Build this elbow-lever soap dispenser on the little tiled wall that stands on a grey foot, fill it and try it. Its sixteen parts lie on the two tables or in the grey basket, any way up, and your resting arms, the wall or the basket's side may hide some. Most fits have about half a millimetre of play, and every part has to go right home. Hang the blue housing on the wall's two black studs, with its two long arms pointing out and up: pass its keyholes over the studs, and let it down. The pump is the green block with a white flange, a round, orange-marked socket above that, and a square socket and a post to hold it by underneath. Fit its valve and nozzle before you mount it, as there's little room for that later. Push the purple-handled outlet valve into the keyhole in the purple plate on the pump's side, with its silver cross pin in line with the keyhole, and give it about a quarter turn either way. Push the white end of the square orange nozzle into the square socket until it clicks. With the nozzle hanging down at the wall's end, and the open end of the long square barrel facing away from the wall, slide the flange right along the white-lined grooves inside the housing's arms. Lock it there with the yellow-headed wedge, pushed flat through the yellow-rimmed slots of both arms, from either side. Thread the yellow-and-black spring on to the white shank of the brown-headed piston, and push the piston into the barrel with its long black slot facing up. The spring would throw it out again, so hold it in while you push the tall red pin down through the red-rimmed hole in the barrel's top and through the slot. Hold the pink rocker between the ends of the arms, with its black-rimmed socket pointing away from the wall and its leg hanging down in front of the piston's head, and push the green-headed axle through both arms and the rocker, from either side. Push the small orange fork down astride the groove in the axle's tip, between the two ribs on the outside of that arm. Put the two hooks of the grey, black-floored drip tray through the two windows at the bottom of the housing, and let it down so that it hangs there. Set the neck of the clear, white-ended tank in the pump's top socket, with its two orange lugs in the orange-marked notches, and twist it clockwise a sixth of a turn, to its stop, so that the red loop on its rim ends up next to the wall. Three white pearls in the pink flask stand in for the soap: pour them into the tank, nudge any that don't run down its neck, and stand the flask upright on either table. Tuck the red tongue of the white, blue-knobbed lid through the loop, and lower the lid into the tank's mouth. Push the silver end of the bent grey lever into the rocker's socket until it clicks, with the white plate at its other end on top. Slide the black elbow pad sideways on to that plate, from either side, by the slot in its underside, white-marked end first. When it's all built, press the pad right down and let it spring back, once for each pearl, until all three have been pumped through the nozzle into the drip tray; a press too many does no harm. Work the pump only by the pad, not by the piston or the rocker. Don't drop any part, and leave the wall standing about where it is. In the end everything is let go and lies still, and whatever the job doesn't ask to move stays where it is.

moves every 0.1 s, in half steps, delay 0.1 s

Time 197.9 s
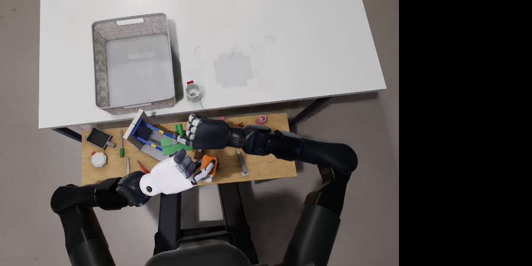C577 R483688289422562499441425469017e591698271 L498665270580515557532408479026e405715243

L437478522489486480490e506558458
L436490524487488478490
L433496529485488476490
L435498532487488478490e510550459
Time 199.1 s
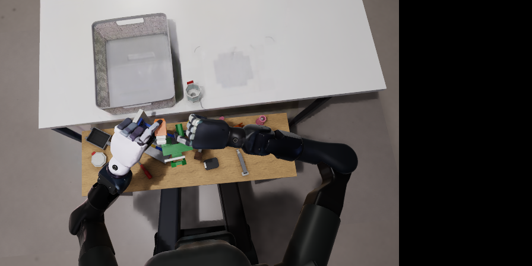C577 R483688289422562499441425469017e591698271 L471667293568502573506400498026e410733229

L493530537501492504490
L495540540505490507490
L494548548501490506490
L494536531501494504490
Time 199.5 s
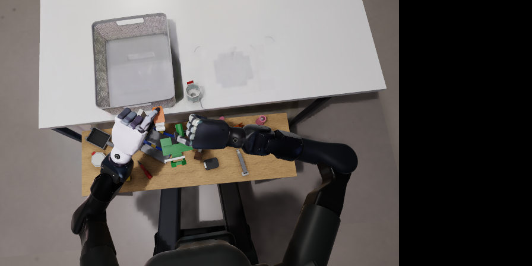C577 R483688289422562499441425469017e591698271 L470674301563503578509401497026e411734229

L495530520503496506490
L494530511503494506490
L495530509503494506490
L495526507501496506490
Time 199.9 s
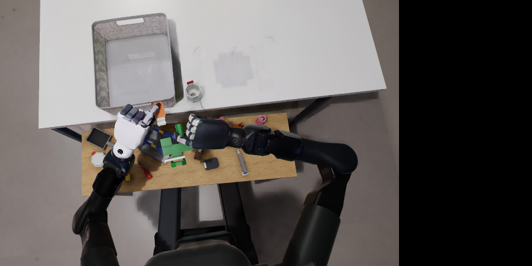C577 R483688289422562499441425469017e591698271 L469679304560504580513401495026e412735229

L500516498
L502506488
L500504484
L500504484
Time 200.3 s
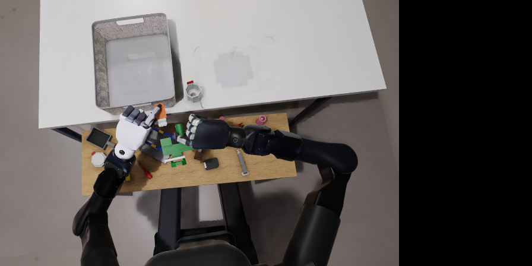C577 R483688289422562499441425469017e591698271 L470681303559505580515401495026e412736227

L500506486
L500506488
L497504494
L496502499
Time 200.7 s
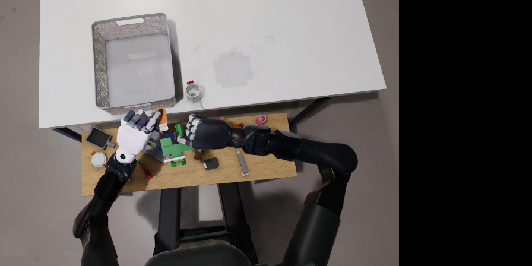C577 R483688289422562499441425469017e591698271 L470682301560505580515401495026e412737226

L496502501e504504497
Le504504497
hold
hold
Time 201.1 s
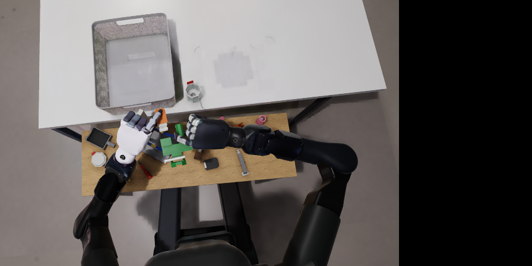C577 R483688289422562499441425469017e591698271 L470682301559505581515401495026e412737225

hold
hold
hold
hold
hold
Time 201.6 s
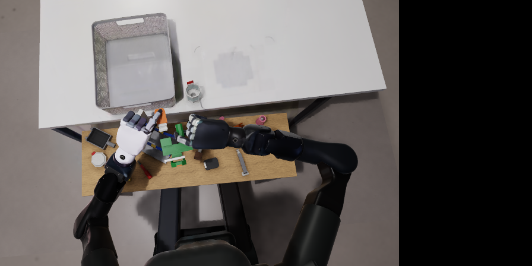C577 R483688289422562499441425469017e591698271 L470682301559505581516401495026e412738225

hold
L501504494499502496490
L503508490497502494490
L504512488495502491490
L501508490495502493490
L501504490
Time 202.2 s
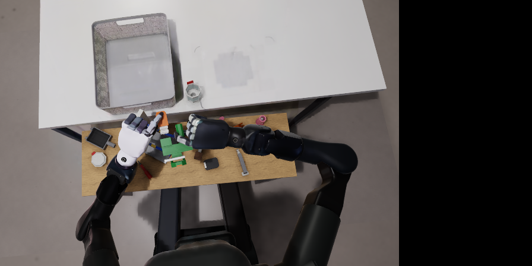C577 R483688289422562499441425469017e591698271 L470684299560505580512401497026e413739223

L502502488
L502502488
L499504494
hold
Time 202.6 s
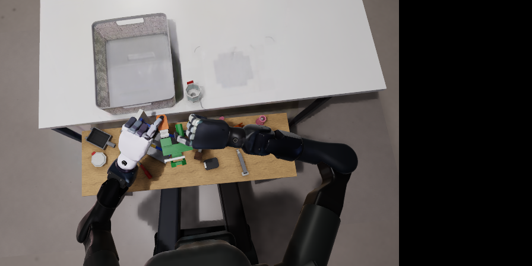C577 R483688289422562499441425469017e591698271 L471685297561505579512401498026e413740222

hold
hold
hold
hold
hold
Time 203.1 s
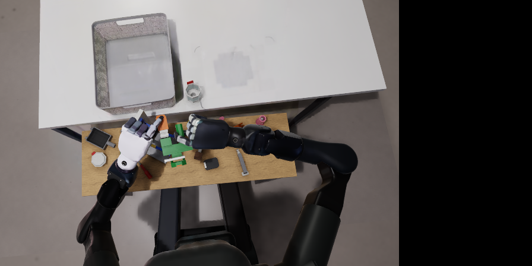C577 R483688289422562499441425469017e591698271 L470685297560505580511401498026e413740221

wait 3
L502500498
L503500496500500498490
L501502492
L501504490
L503504490
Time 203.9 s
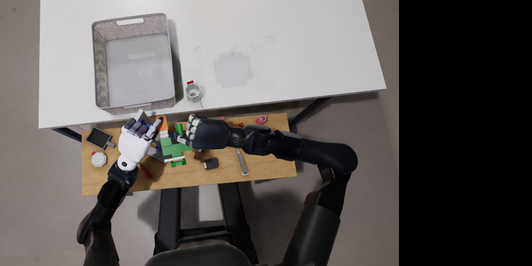C577 R483688289422562499441425469017e591698271 L470685296560505580510401498026e413741220

L503502492
L503502494
hold
hold
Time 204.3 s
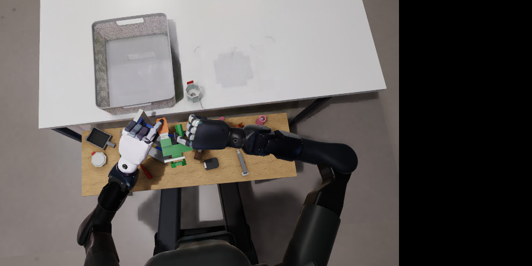C577 R483688289422562498442425468017e591698271 L471685295560505580510401498026e414741219

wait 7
L501500494
L502502486
L502502488
L504502488
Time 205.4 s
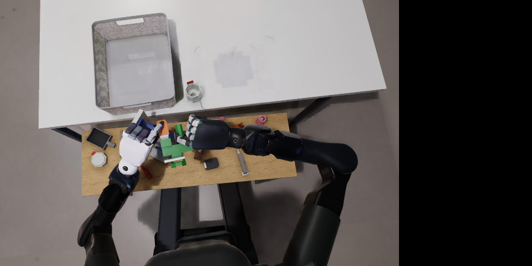C577 R483688288422562498442425468017e591698271 L471685294560504580510401498026e414742218

L504502486
L506502487
L506502487
L504502486
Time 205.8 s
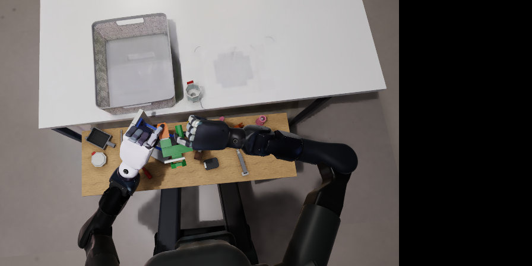C577 R483688288422562498442425468017e591698271 L471686292560504580510401498026e414743217

L503502490
L503502492
L503500494
L503500496
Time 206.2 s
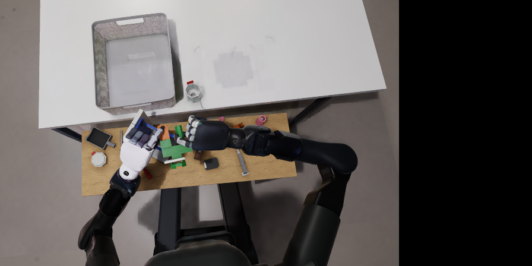C577 R483688288422562498442425468017e591698271 L471686291559505580510401498026e414743216

L503500496
L503500496
L503500496
L503500496
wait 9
L502500498500500500521
L502500498500500500521
L502500500500500500516
R496508487 L492502511498496498506
R494508485 L490500511
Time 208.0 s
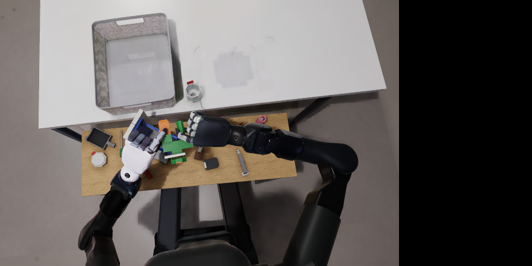C577 R483687291421561500442425470017e591698271 L473686289561504579510401497035e414743215

R496504487 L493498507
R497502492 L495498505
R499500496 L485498510
L476498515
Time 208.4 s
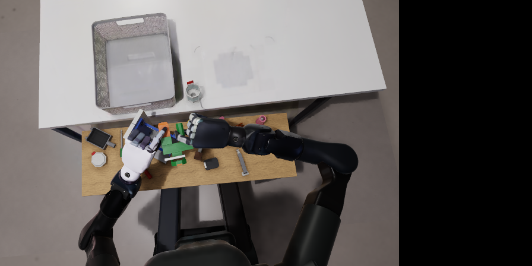C577 R483688290422562499441425469017e591698271 L472686290561505579510400498036e414743216

L480496511
L483496508
L483496508
L481496509
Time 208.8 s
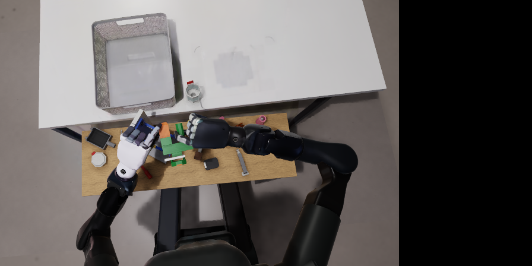C577 R483688289422562499441425469017e591698271 L468686293560505580509400499036e412742216

L483496508
L485494508
L485496508
L485496508
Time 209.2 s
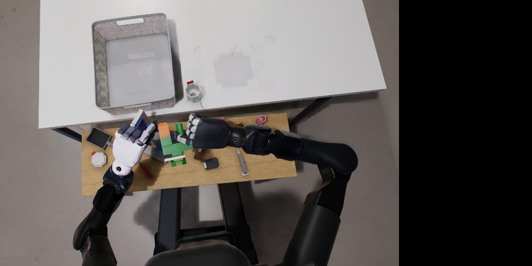C577 R483688289422562499441425469017e591698271 L465686294560505580509400499036e410741217

L489496505
L494496501
L496496497
L498496498
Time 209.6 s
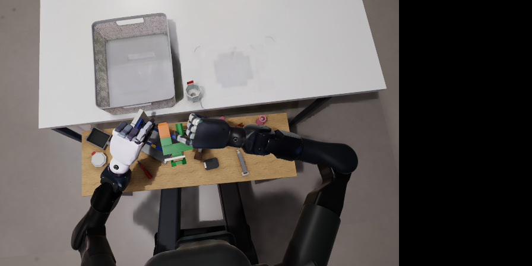C577 R483688289422562499441425469017e592698271 L464686295560505580510400499036e409740216

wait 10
R520494489496500499490 L484502482498500500500
R537488479494500499490 L469504461496500499500
R538516489480502497490 L452520479483496494500
R530550504466504495490 L443536506472492486500
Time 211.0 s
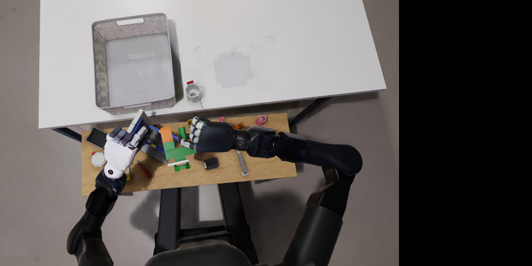C577 R487686285421561494443423472017e594697269 L459685290561505579507400501036e406740212

R523566507460506497490 L439542520468490482500
R521568507460506499490 L441546518466492481500
R520566505460506499490 L444548515466494481500
R520566505458506498490 L442550512466494481500
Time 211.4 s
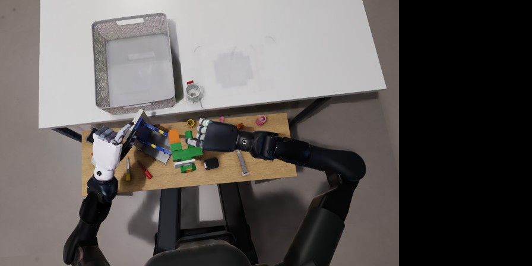C577 R490698286422559479441419494017e598702265 L448692293560514579492403523036e403741205

R518566504460506501490 L442552508468496480500
R518566504460508501490 L445554505469496478500
R518566500460508501490 L448556497469498478500
R518566498460508501490 L448556493469500478500
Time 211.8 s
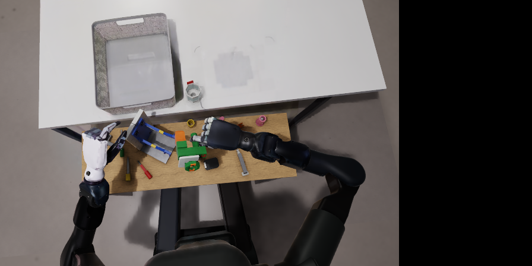C577 R493707287421552469442420516017e600706262 L439699294562519576479411539036e402741200

R518566498460508501490 L449556487469500478500
R518566498459510503490 L450556481471500476500e500506452
R519564496459510503490 L453554473473502474500e501506446
R517566494460510501490 L454554470473504472500
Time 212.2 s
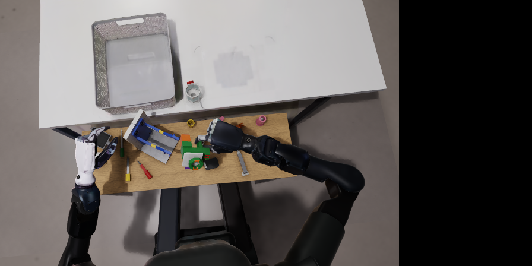C577 R496718286418541460444427539017e602712257 L430708292567521571464425556036e400741191

R517566496460512501490 L459550460475506472500
R515568494462512501490 L458548456479506473500
R513570492462512501490 L461546446482508471500
R513568492459514503490 L460544440482508471500
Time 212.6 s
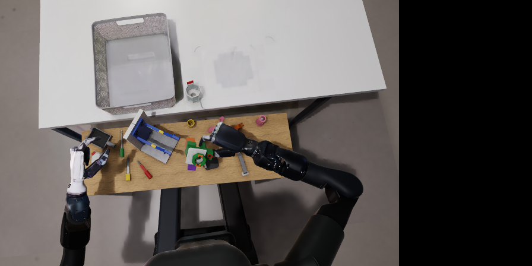C577 R499731286414528457449442563017e603717252 L421716283576513564452445568036e399740179

R509564493461514503490 L462536434486508472500
R505564491466512501490 L465532431488508472500
R503546490476508501490 L477526448490506483500
R499540492478508501490 L479520445494506485500
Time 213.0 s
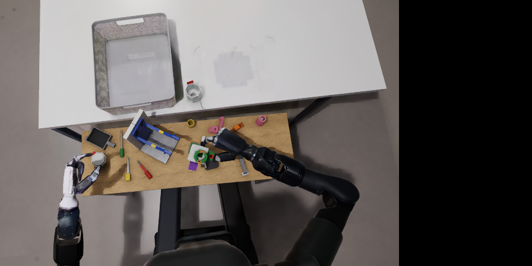C577 R500742285410518459456457578017e602723247 L415721272581502559447459574036e399738167

R497544494476510501490e489532474 L481510435497508479500e524498445
R495546493474510500490e487534474 L477514430497508479500e532502442
R484560486467512502490 L483514459498502488500
R472568486464514501490 L494514485
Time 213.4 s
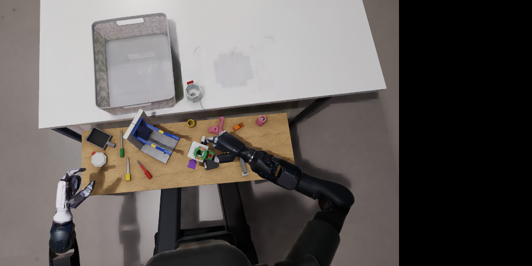C577 R500749285407512464462470588017e599728244 L411721261583492555446466577036e402738159

R454564486466512501490 L503508496
R443552486469508502490 L504504497e526518503
R443538486475506505490 L506504497e530522504
R461518491487504504490 L502504500
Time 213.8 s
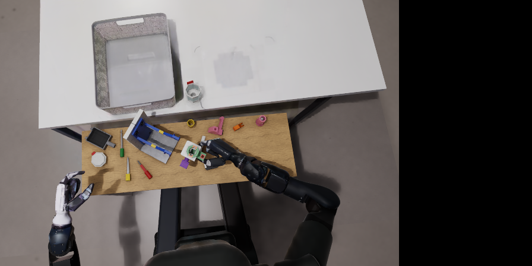C577 R493760284405506469469488594017e593734243 L411721260583492555446466577036e404738158

R467514493490502503490
R468516496490502501490
R468516496490502501490 Le523518509
R470510496492500501490e478502517 Le525520509
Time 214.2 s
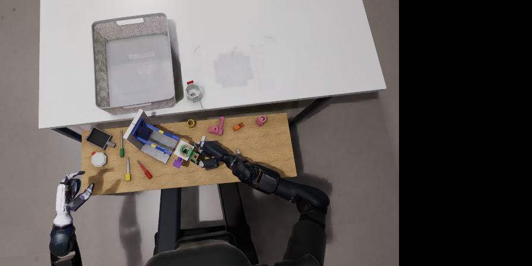C577 R488764284404504472471495596017e587737243 L411722260583492555446466577036e406740158

R474504500e483494522
R481496509
R484490514
R483494508
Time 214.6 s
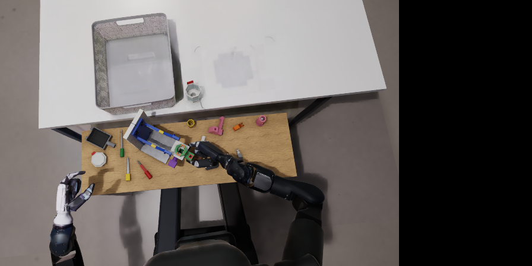C577 R484765284404503472471497596017e584738246 L411722260583492555446466577036e408742159

R483498506 Le521516509
R485500504 Le521516511
R490500501e494492513
R494498499e498492512
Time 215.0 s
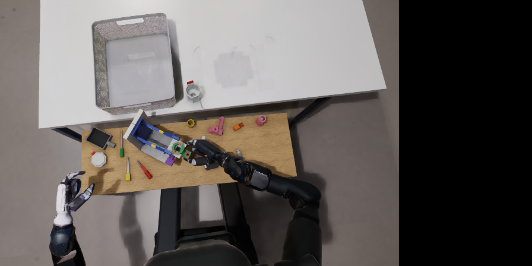C577 R481765285404503472472497596017e581738247 L411722260583492555446466577036e410743160

R500494502
R501494504
hold
hold
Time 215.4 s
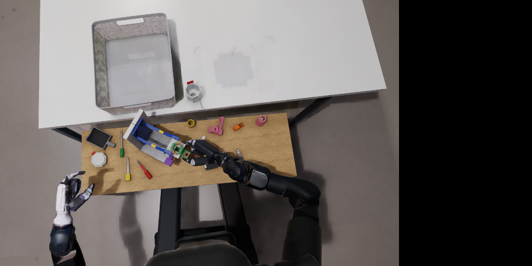C577 R480765285404503471471497596017e581737248 L411722260583492555446466577036e411744160

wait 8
R494498503
R489498507502498500490
R487498508
R487498504
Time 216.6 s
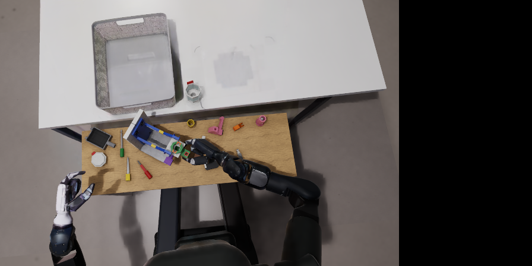C577 R480764287404503471471496596017e580736249 L411722260583492555446466577037e411744160

R485498504
R485500506e487490520
R487500504e491488521
R493494509
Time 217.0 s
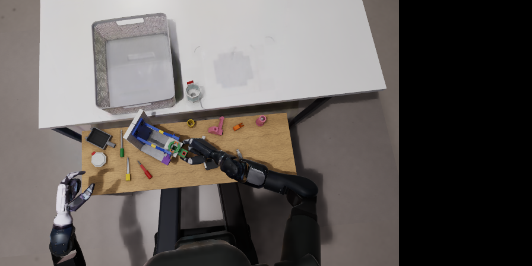C577 R478765286405503470470497595017e579736251 L411722260583492555446466577037e411744160

R496492512
R499500504
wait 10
R498498500
R496498499502498500490
hold
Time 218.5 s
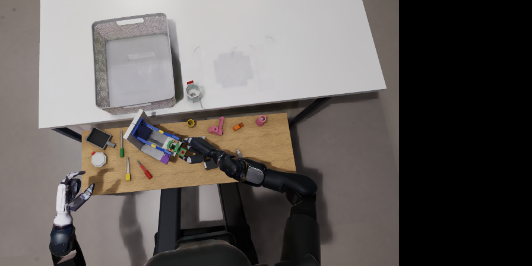C577 R477764287404503471470496595017e578735252 L411722260583492555446466577037e411744160

hold
hold
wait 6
R494500503
R489500505
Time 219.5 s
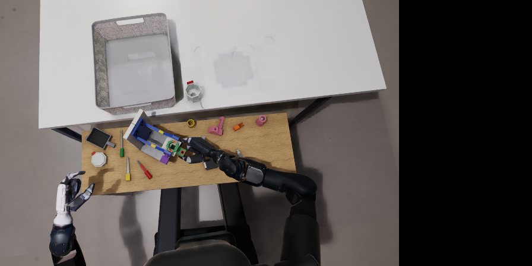C577 R477764288405503470470495595017e577735253 L411722260583492555446466577037e411744160

R490498503
R487498504
R487498506
R489498505e492490515
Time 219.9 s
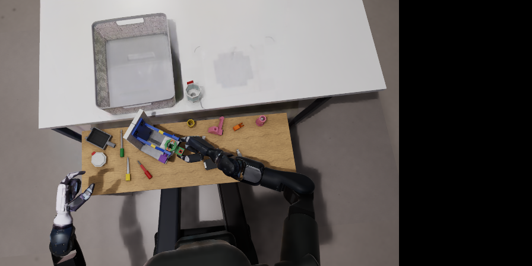C577 R475764288405503470470495595017e576735253 L411722260583492555446466577037e411744160

R490498503e492488517
R488494511
R493496509
R496496503
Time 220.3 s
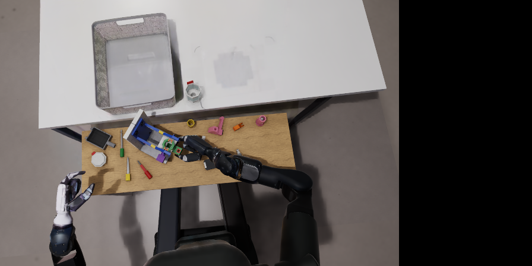C577 R473764289405504470469495595017e574734256 L411722260583492555446466577037e411744160

hold
hold
hold
hold
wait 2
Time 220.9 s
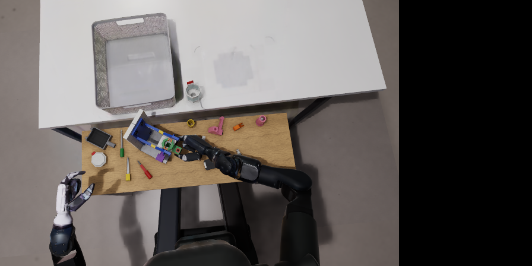C577 R473764289405503470470495595017e574734256 L411722260583492555446466577037e411744160

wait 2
R494500501
R490500503
R479500509
R470500516
R461498517
R459498517
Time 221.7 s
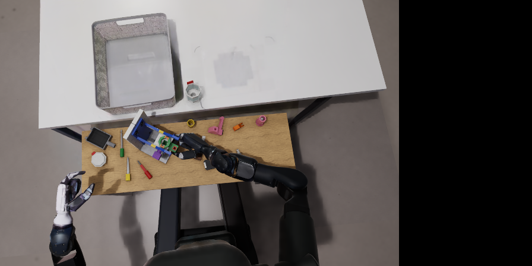C577 R469764292405503470470495595017e570733257 L411722260583492555446466577037e411744160

R462498515e461488521
R466496514e465488519
R476494513
R481498509
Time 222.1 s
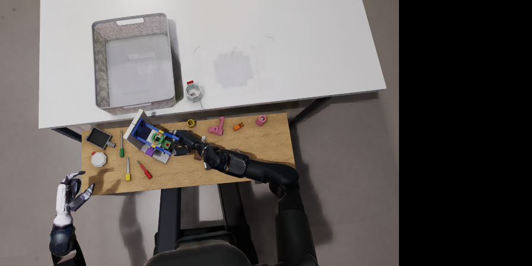C577 R462764295405503470470495595017e563732260 L411722260583492555446466577037e411744160

R481498508
R483498508
R483498506
R485498508
